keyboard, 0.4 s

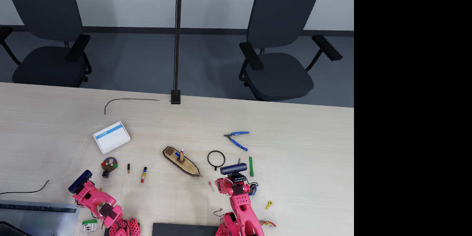R 181 783 254, -8 88 46, 98 0 19, 18. L -289 852 186, -4 100 0, 42 1 91, 16. Camera 878, 2 82 57, 100 -3 0

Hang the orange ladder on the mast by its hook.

R> x1 L> a2 f4 s2 x1
